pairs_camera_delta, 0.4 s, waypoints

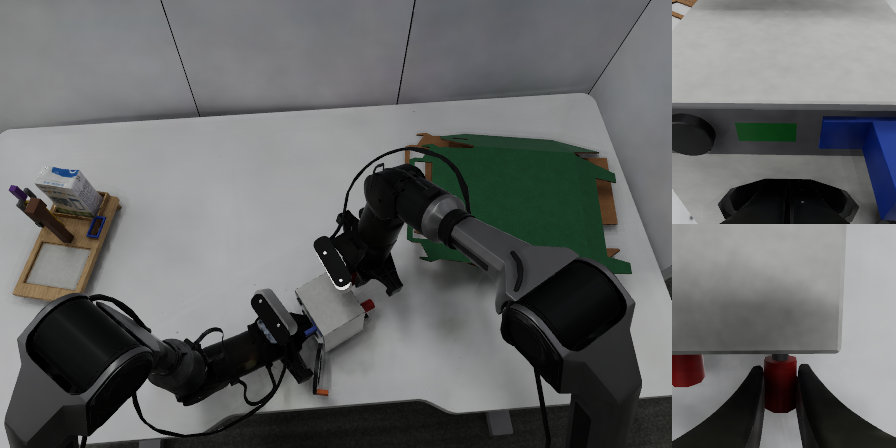R 34 81 835, -20 55 81, -53 -76 38, 16. L -28 155 837, 76 -21 62, 52 76 -39, 0. Camera 845, 0 -45 -89

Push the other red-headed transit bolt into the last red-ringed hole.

R: position x=-15 y=+8 z=-4 rotation rx=+0.4 ry=-0.7 rz=+0.3 grip=-16 | L: grip=+1
